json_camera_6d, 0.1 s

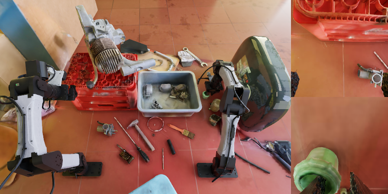R 426 -21 1079, -2 58 81, 100 2 1, 28. L -371 -12 754, 4 8 100, 100 -1 -4, 94. Camera 937, -1 -54 -84
{"right": {"position": [0.426, -0.021, 1.079], "rotation": [0.012, -0.811, 0.585, 1.000, 0.018, 0.006], "gripper": 0.028}, "left": {"position": [-0.371, -0.012, 0.754], "rotation": [-0.004, -0.997, 0.080, 0.999, -0.008, -0.041], "gripper": 0.094}}

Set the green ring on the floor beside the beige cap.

{"right": {"position": [0.426, -0.052, 1.023], "rotation": [0.018, -0.837, 0.547, 1.000, 0.010, -0.018], "gripper": 0.029}, "left": {"position": [-0.371, -0.012, 0.753], "rotation": [-0.004, -0.997, 0.080, 0.999, -0.007, -0.042], "gripper": 0.094}}
